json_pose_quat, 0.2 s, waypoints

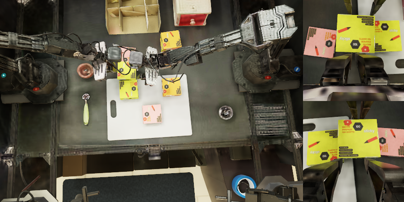R 3 52 68, 5 61 -79, 100 -8 0, 40. L 22 149 69, -4 -50 -86, -100 2 4, 4. Camera -312 13 1002, 20 -1 -98, -5 -100 0
{"right": {"position": [0.003, 0.052, 0.068], "rotation": [0.218, -0.695, -0.643, -0.237], "gripper": 0.040}, "left": {"position": [0.022, 0.149, 0.069], "rotation": [0.198, 0.679, -0.686, 0.170], "gripper": 0.004}}

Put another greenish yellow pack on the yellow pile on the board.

{"right": {"position": [-0.040, 0.055, 0.082], "rotation": [0.237, -0.668, -0.662, -0.243]}, "left": {"position": [-0.028, 0.134, 0.080], "rotation": [0.208, 0.675, -0.681, 0.195], "gripper": 0.003}}
